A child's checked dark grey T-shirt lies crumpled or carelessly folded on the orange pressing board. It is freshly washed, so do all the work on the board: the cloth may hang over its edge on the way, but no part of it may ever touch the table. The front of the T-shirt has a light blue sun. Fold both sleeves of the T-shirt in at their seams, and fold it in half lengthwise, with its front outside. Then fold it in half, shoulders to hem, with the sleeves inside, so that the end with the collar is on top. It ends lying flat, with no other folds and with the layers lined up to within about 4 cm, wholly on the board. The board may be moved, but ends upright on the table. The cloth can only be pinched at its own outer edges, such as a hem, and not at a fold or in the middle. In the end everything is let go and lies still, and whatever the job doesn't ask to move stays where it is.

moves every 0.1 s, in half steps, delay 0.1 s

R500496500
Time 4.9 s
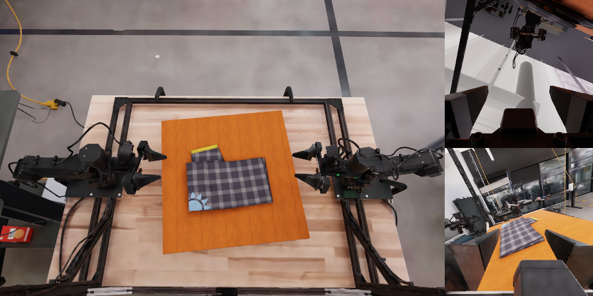C565 R555705327401501510510532594080 L451702325600494493509538592080

R503484503503500497500
R505466506507500493500
R507450507511502488500
R508438506512502487500
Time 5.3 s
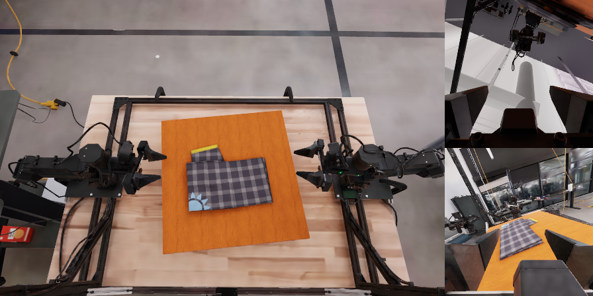C565 R555701327401504511511529595080 L451702325600494493509538592080

R509430508515500484500
R509424510515500481500
R511418509515500481500
R511420509515500481500
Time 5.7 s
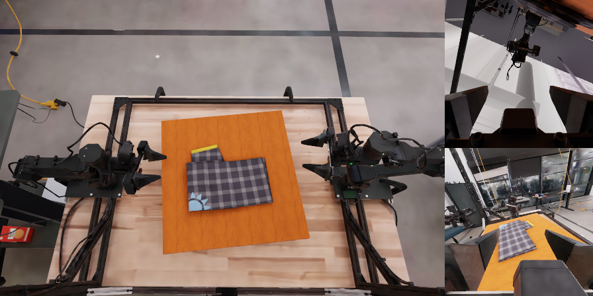C565 R557686329402514512515518597080 L451702325600494493509538592080

R508424509514500480500
R508428509512500481500
R507436507512498484500
R505444509511498485500
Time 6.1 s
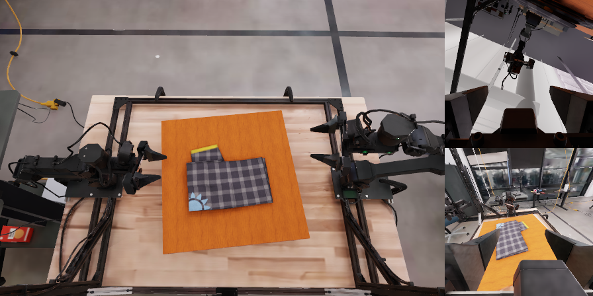C565 R559673331404524514517508598080 L451702325600494493509538592080

R504456504508498488500
R503468503505500490500
R501482501503500495500
R500494500
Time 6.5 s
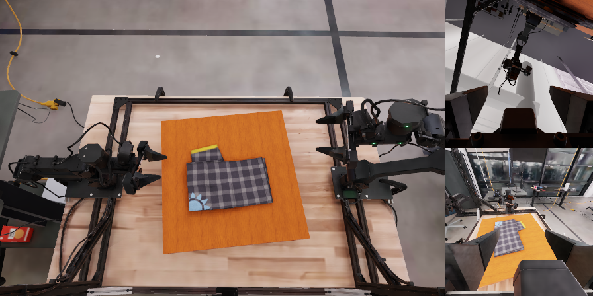C565 R560663332406532515516501599080 L451702325600494493509538592080

hold
hold
hold
hold
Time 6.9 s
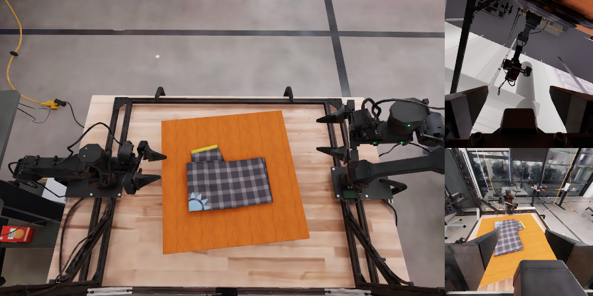C565 R560662332406532515515500599080 L451702325600494493509538592080

L529506506505498509462
L557514513510498518462
L559510515512496516474
L560514513512496519494
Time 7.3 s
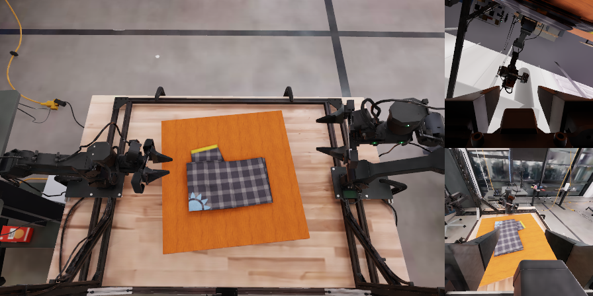C565 R560663332407533515516500599080 L458704327600501494505534594046

L567520515512496522500
L560516516512496519500
L562516515512498519500
L567518515512498522500
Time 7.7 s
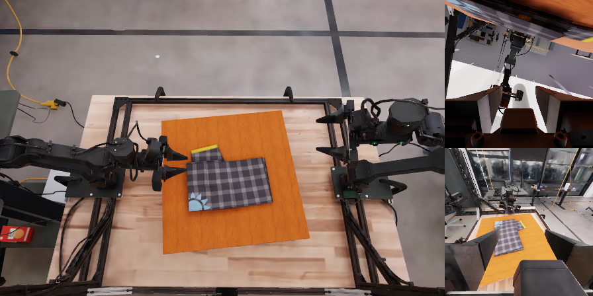C565 R560663332407533515516500599080 L469707329599514497499528596043

L560516513512496519500
L559516515512498519500
L566518516512498522500
L560514516509498519500
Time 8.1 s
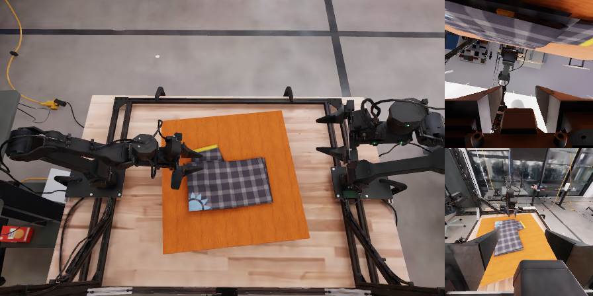C565 R560663332407533515516500599080 L483711332595530501494519598043

L559516512510500520500
L564518515510500523500
L559514515509500519500
L559516515509500519500
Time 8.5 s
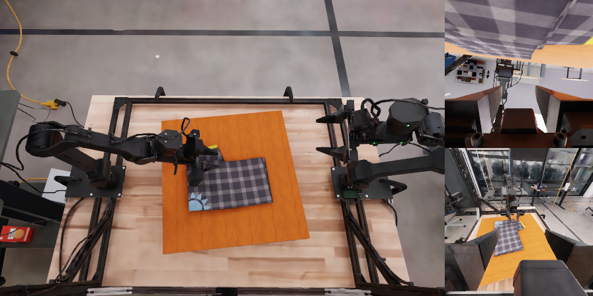C565 R560663332407533515516500599080 L494713335591541502492512599043

L563518516510500520500
L559516515510500520500
L545522511508500517500
L534524508505500512500
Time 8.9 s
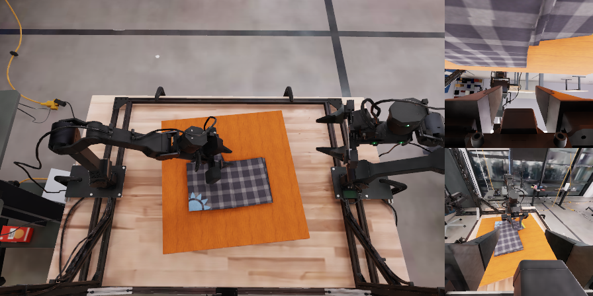C565 R560663332407533515516500599080 L507717338584554506491504600043

L525526507504500510500
L515516505503500506500
L508516503
L501520501
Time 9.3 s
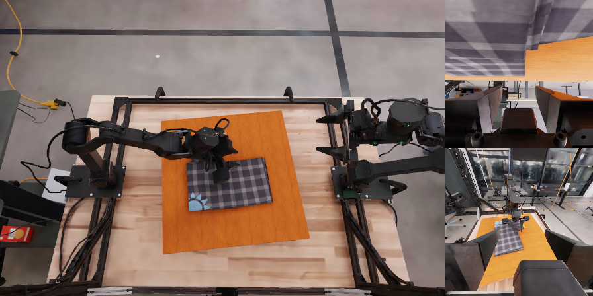C565 R560663332407533515516500599080 L511721339581558506491501600043

L500520500
L499516501
L499514501
L500512500
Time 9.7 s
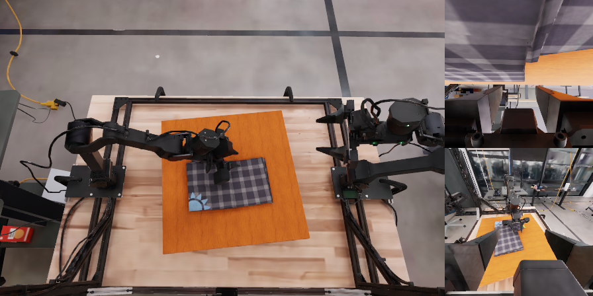C565 R560663332407533515516500599080 L512724339581558507491501600043

L500512500
L500512500
L499512501
L499506501
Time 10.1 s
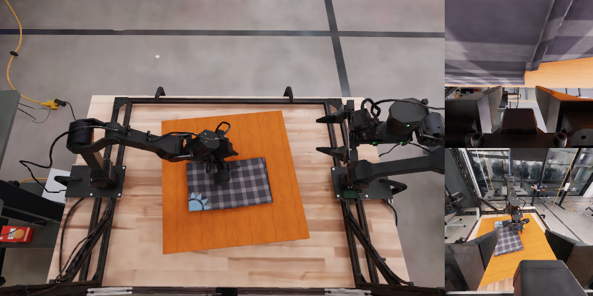C565 R560663332407533515516500599080 L512726339581558507491501600043

L499504501
hold
L499504501
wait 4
L500498503
L498498504
hold
hold
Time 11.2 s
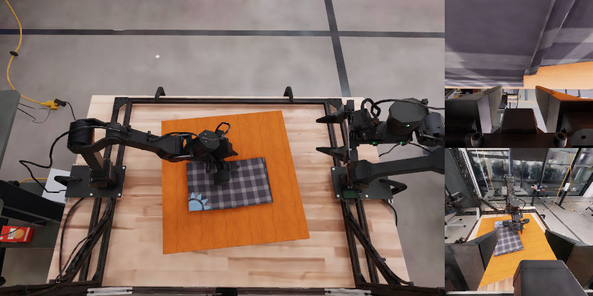C565 R560663332407533515516500599080 L511726339581559507491501600043

hold
hold
hold
L500498500500500500460
L500500500500500500460
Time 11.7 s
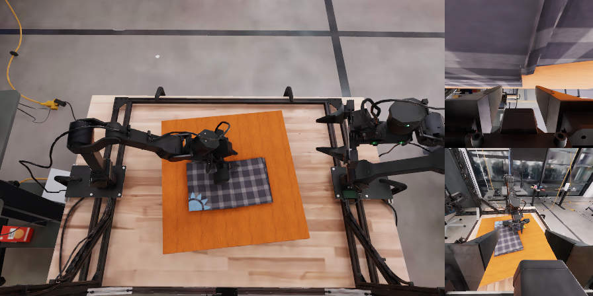C565 R560663332407533515516500599080 L511726340581559507491500600036

L500500500500500500471
L501500499500500500489
L501500499500500500489
L500500500501500499489
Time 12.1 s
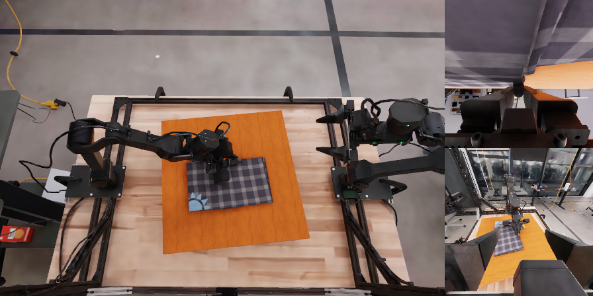C565 R560663332407533515516500599080 L511726340581559507491500600011

hold
hold
hold
hold
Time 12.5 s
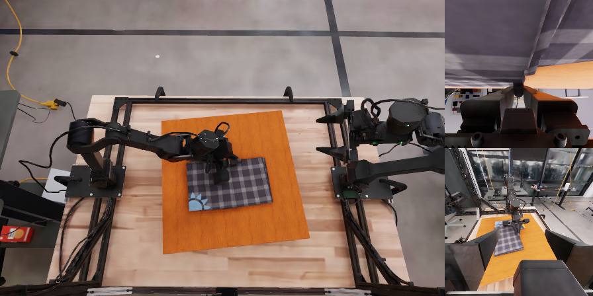C565 R560663332407533515516500599080 L511726340581558507491500600011

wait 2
L513494529500498500490
L525492555500494500490
L526492562
L525490558500494500490
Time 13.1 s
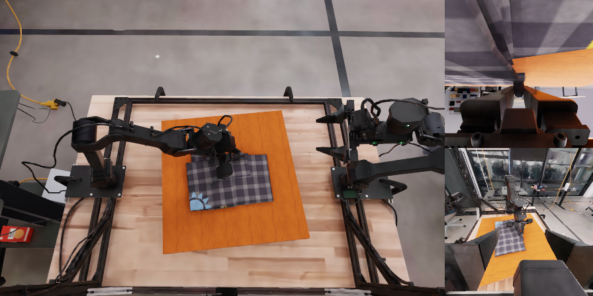C565 R560663332407533515516500599080 L514725346581558509489500599012

L528486564501492501490
L520488546501492501490
L504460507510496502490
L494428476518500502490
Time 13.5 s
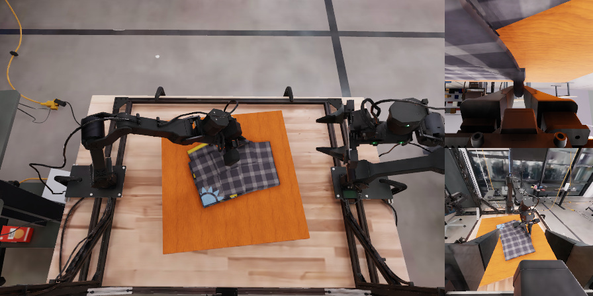C565 R560663332407533515516500599080 L519722356580559513484499599012

L496406466521500503490
L501404465521500503490
L504408459520498504490
L504410453518498502490
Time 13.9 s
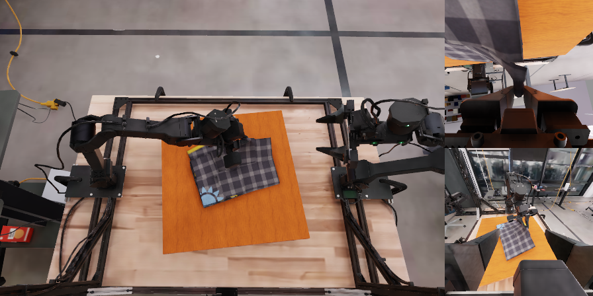C565 R560663332407533515516500599080 L519705349579558521485485598011

L503446473510498502490
L500482492
hold
hold
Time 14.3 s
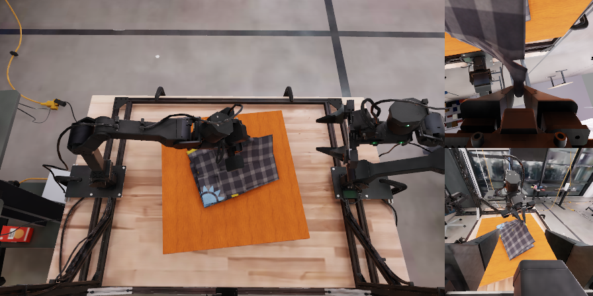C565 R560663332407533515516500599080 L519695345578557526484478596011

hold
hold
hold
L496482474504486502490
L490464453507470502490
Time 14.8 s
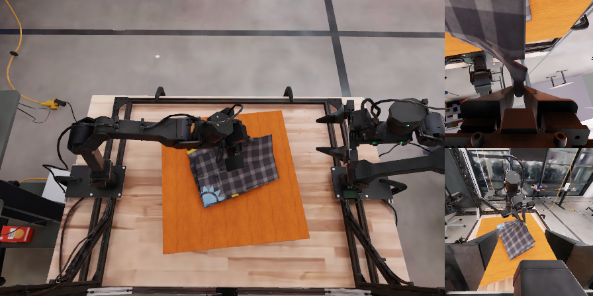C565 R560663332407533515516500599080 L519696345578557525485478596011

L495454435510470502490
L504454432513476502490
L515464433514488504490
L521470433512496505490
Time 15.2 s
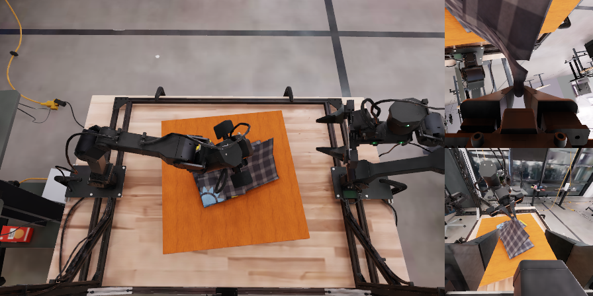C565 R560663332407533515516500599080 L519688333571556543469471590011

L522480443510498505490
L520484442510498499490
L520490439509500498490
L520496442509500498490
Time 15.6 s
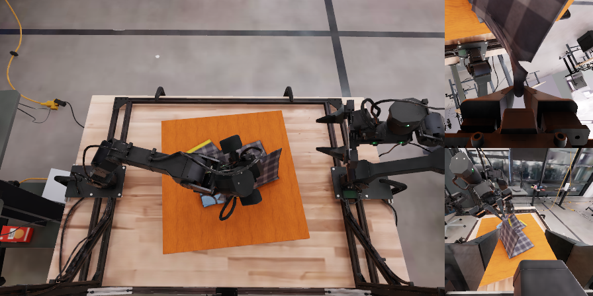C565 R560663332407533515516500599080 L523683321569554549467463587011

L513498464
L510502472503500495490
L510504472500500492490
L510504469500500492490
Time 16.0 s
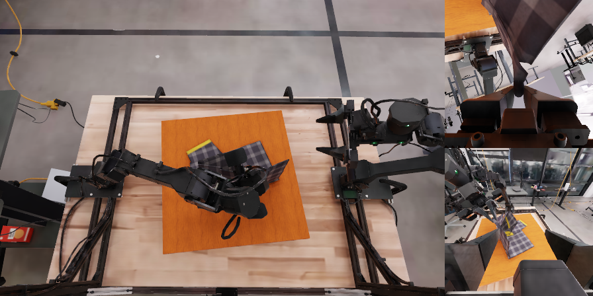C565 R560663332407533515516500599080 L527683311571549551467460586011

L508504476500498494490
L508502482500498494490
L505500485
L503504489500500497490
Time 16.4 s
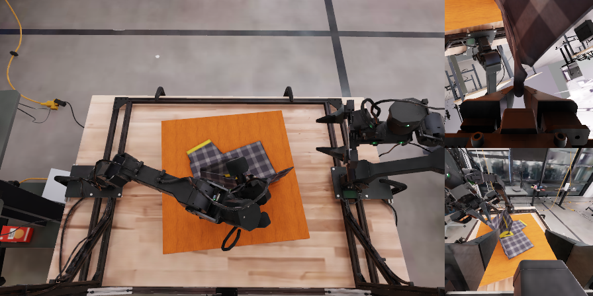C565 R560663332407533515516500599080 L528683307572546551464462585011

L503502489
L503504492500500497490
L503500492
L503502492500500497490
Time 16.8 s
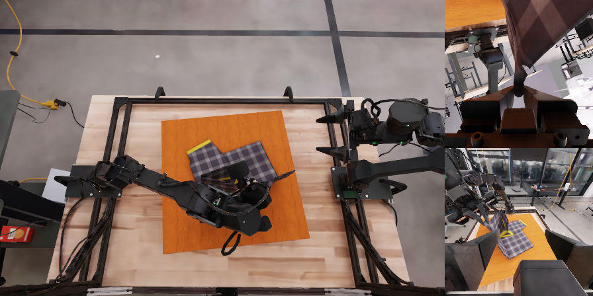C565 R560663332407533515516500599080 L529684304574545551464462585011

L502500493
L502502496
hold
hold
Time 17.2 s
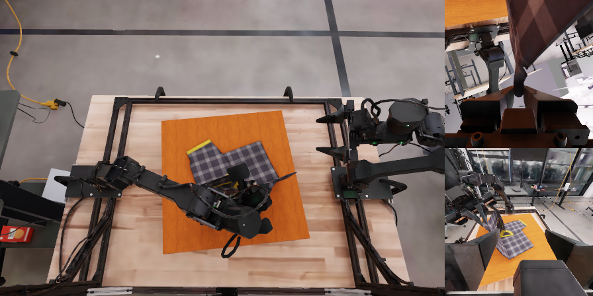C565 R560663332407533515516500599080 L530684303574544551463463585011

hold
hold
hold
hold
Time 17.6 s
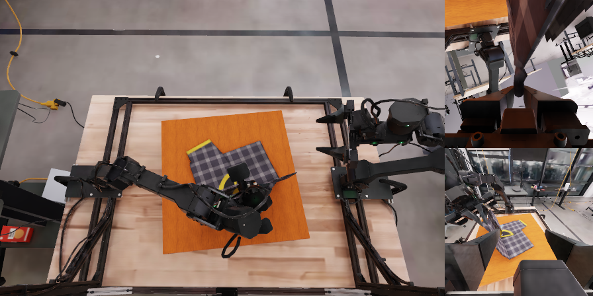C565 R560663332407533515516500599080 L530684303574544551463463585011

hold
hold
hold
hold
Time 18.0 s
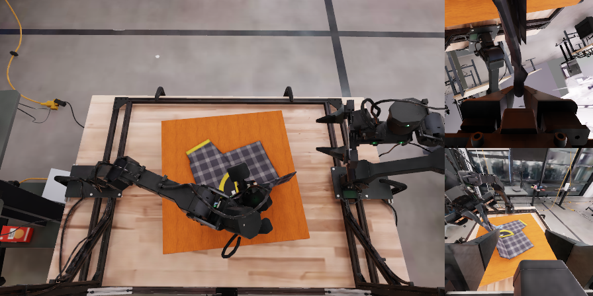C565 R560663332407533515516500599080 L530684303574544551463463585011

hold
hold
hold
hold
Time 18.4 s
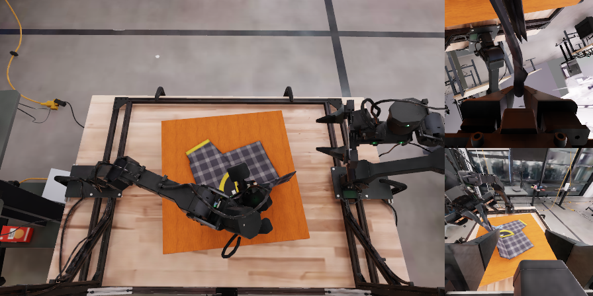C565 R560663332407533515516500599080 L530684303574544551463463585011

hold
hold
hold
hold
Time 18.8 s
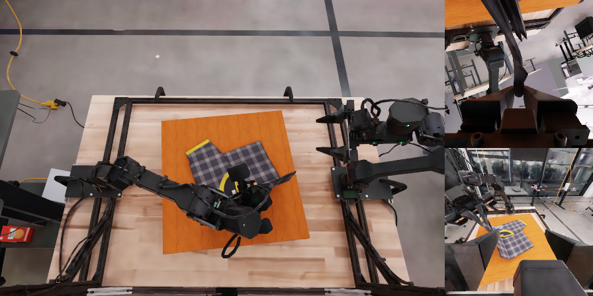C565 R560663332407533515516500599080 L530684303574544551463463585011

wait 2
L505518479503500497490
L512540457504502496490
L514550447504504496490
L514554453
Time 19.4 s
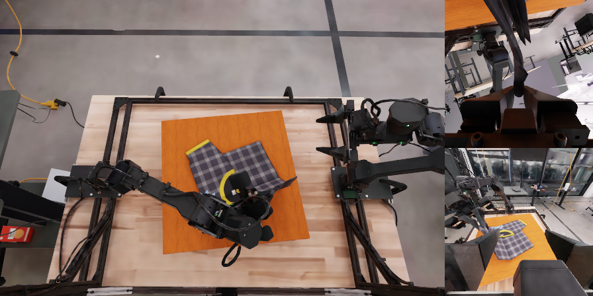C565 R560663332407533515516500599080 L531689298575541551463462585011

L514556458503500500490
L513556461506498500490
L513558461504498496490
L512558462502498493490
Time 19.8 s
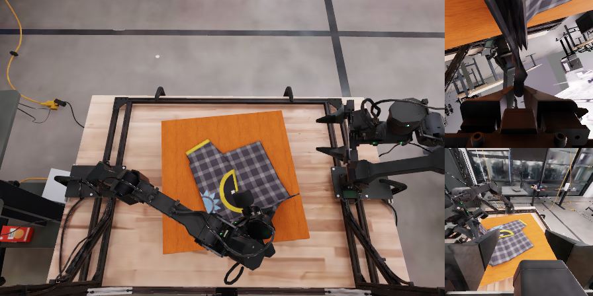C565 R560663332407533515516500599080 L534700289576539552463460584011

L510556467502500493490
L508536479
L505528485
L504528486501498499490
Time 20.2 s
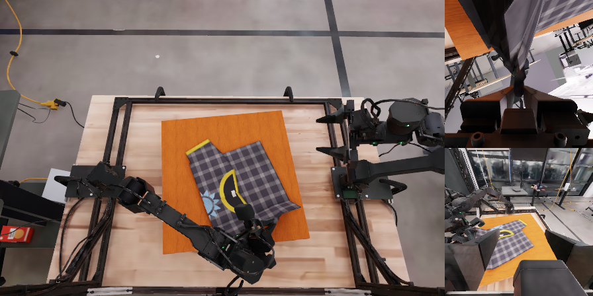C565 R560663332407533515516500599080 L535709284577536553462460583011

L505530488
L503526489501500499490
L503518492
L502516493501500499490
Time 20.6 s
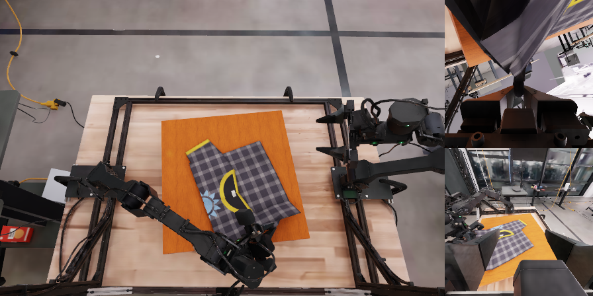C565 R560663332407533515516500599080 L536714281577535554461460583011

L502514496
L502510496
L502510496
L500508494501500499490
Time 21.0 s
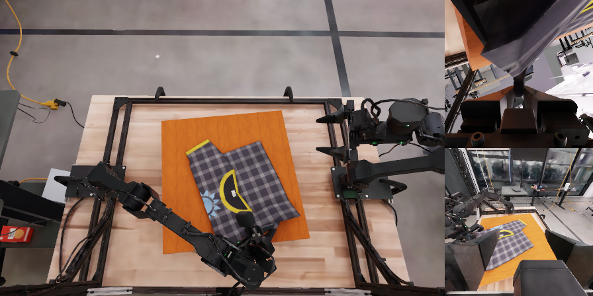C565 R560663332407533515516500599080 L537717281577534554460460582011

L502510496
L502510496
hold
hold
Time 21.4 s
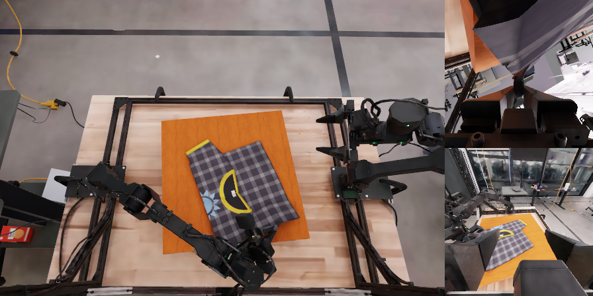C565 R560663332407533515516500599080 L537719280577533554460459582011

hold
hold
L495496497501500501532
L490492495501498501532
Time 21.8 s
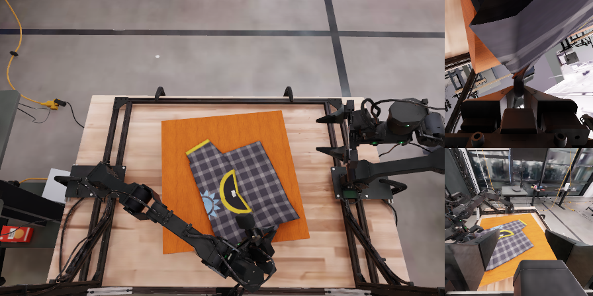C565 R560663332407533515516500599080 L537719280577533554460459582011

L477470486499500499525
L467446478497500494506
L469462490497514505500
L477484507495526515500
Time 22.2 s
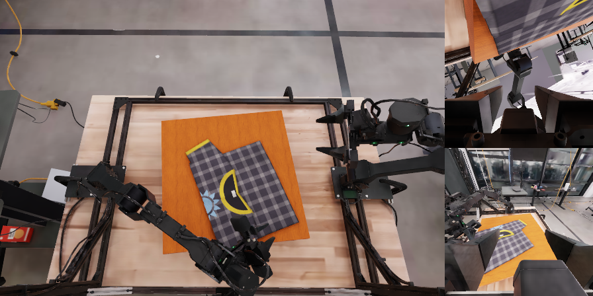C565 R560663332407533515516500599080 L532712277578533554460460582041

L485504519496532522500
L486506520496534520500
L487506522496534520500
L487510522497534521500
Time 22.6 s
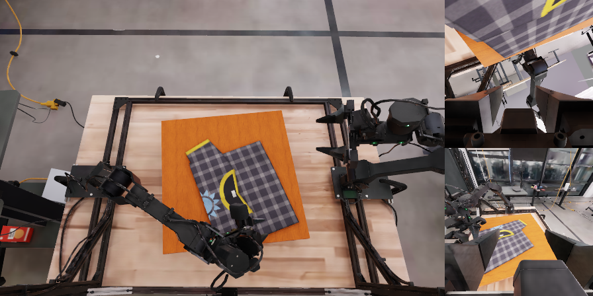C565 R560663332407533515516500599080 L529712280582545535484459590041

L486508520495532521500
L486508520496532520500
L485508522496534520500
L485506522496534520500
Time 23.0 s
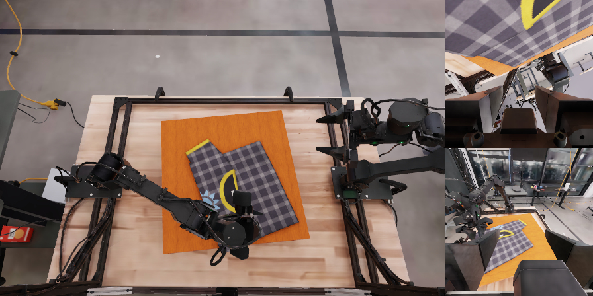C565 R560663332407533515516500599080 L526713284581557517507462592041

L483508520495534521500
L483508520496532522500
L483508520496532522500
L485504522496532520500
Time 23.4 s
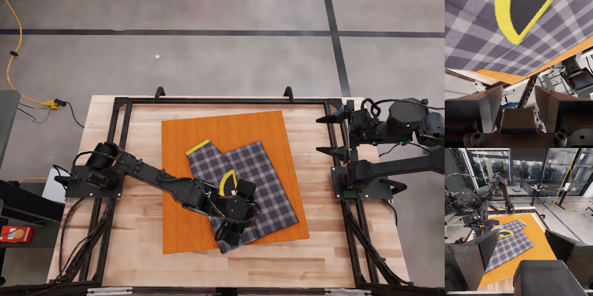C565 R560663332407533515516500599080 L523715290571570495536469588041

L486506520496534520500
L485506522496534520500
L483506520495534521500
L485506522495532521500
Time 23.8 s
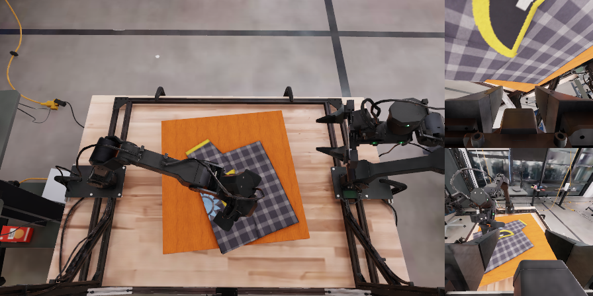C565 R560663332407533515516500599080 L520716295558578478559478578041

L485506522495534521500
L483508523496534520500
L485510522496532520500
L485512519496532520500
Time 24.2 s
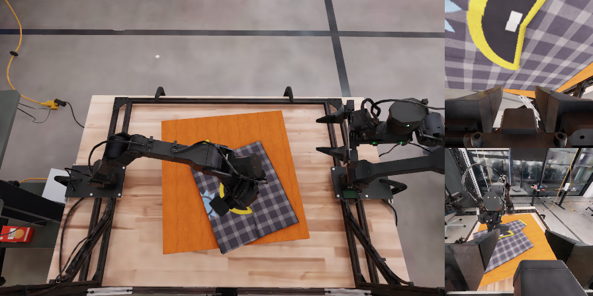C565 R560663332407533515516500599080 L517717299540584464577491563041

L488524513496522514500
L492528509498512507500
L497526503498506504500
L500520500
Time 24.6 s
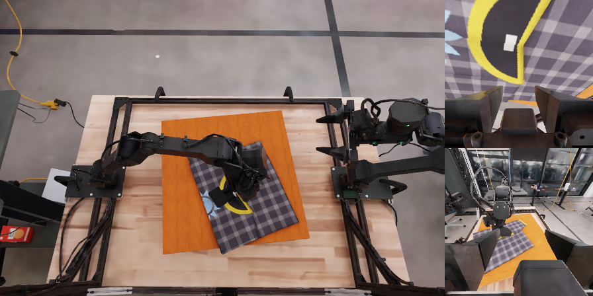C565 R560663332407533515516500599080 L515721302528586458585499553041

L500518500
L499518499
L499514499
L500512500
